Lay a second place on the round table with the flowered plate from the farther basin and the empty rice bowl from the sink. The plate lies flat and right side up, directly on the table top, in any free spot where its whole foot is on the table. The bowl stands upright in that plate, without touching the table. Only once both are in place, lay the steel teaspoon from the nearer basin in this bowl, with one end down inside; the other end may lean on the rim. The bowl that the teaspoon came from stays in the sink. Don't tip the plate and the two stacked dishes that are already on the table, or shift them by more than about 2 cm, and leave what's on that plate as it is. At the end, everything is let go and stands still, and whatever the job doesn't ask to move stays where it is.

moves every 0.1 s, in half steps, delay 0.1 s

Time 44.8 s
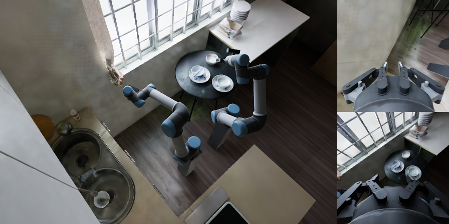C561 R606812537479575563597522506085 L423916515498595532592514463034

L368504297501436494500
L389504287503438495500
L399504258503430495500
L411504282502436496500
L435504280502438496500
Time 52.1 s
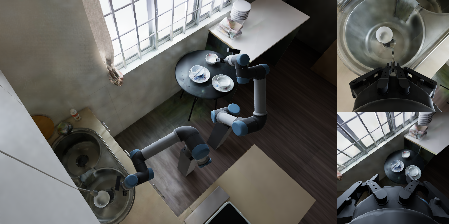C561 R606812537479575563597522506085 L424908323470595503507499600009

L564396552
L564396552
L564398552
L562398551
L554410544
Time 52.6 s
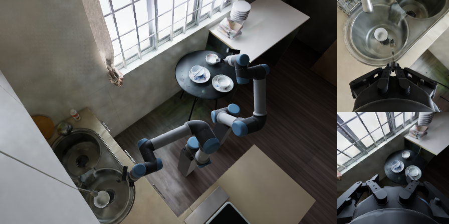C561 R606812537479575563597522506085 L436888333470595503507499600009

L545422536
L525452521
L511474510
L502490501
L502492501
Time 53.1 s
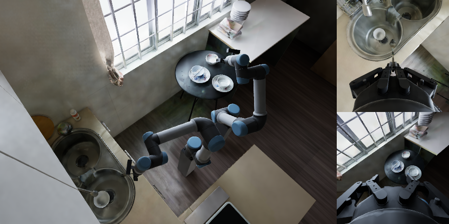C561 R606812537479575563597522506085 L444876340470595503507499600009

L502492501
L500494500
L500496500
hold
hold
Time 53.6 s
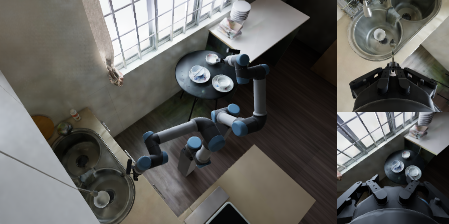C561 R606812537479575563597522506085 L444875340469595503507499600009

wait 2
L497500505
L486504524500506500491
L470510552500514500491
L454516584500524500491
L442522617500532500491
L436526647500538500491
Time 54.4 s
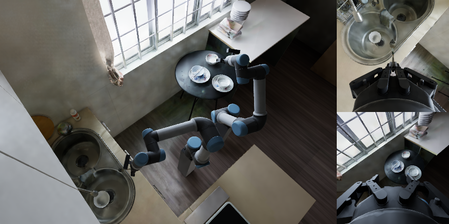C561 R606812537479575563597522506085 L440876347470595505513500599009

L434530675502544501491
L439534700502550501491
L450538723502556501491
L468542745500560500491
L489544762500562500491
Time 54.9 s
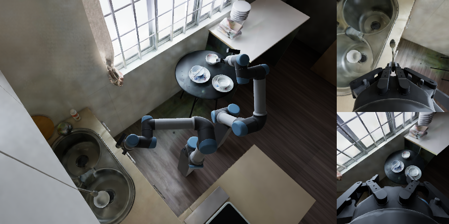C561 R606812537479575563597522506085 L425883392473595517551499586009

L514546775500566500491
L540546781502568501491
L568548781502572501491
L598548776503572499491
L627550766501574498491
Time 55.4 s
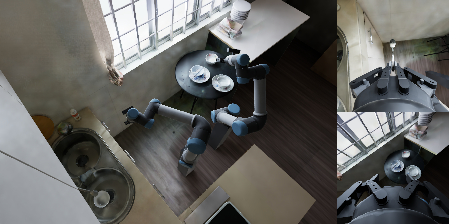C561 R606812537479575563597522506085 L432893454485595528587499549009

L653548750503572499491
L675548729502572501491
L693546705502570501491
L705546677500568500491
L712544649501566498491
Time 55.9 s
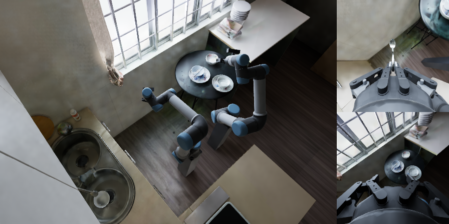C561 R606812537479575563597522506085 L469903507503595532600499495009

L712542622501562498491
L706538597501558498491
L695536574501554498491
L679532553501550498491
L661530535503544499491
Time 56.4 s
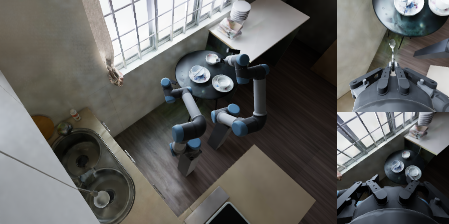C561 R606812537479575563597522506085 L514911532518594528587498451009

L637524521502536501491
L610520512500528500491
L581514507500522500491
L550512502500514500491
L522508500500506500491
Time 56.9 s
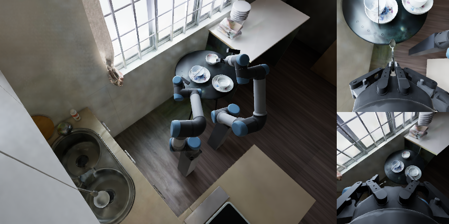C561 R606812537479575563597522506085 L541915536524594524573498432009

L505504498
L501504498
L501504498
L501504498
L501504498
L513498515500504500491
L550486556500514500491
L608472611500526500491
